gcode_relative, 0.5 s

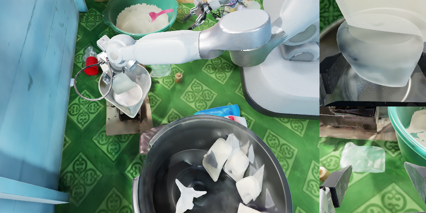R 381 -165 227, 73 24 -64, 31 -95 0, 72. L 704 235 273, 30 -31 -90, -61 -79 8, 84. Camera 483 774 1015, 2 -47 -88, -100 -5 1

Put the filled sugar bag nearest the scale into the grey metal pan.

T1 G91 G1 X0.0 Y0.0 Z0.0 A0.0 B0.0 C0.0 S72.3
T2 G91 G1 X0.7 Y-1.0 Z-14.1 A0.0 B0.1 C0.0 S43.2
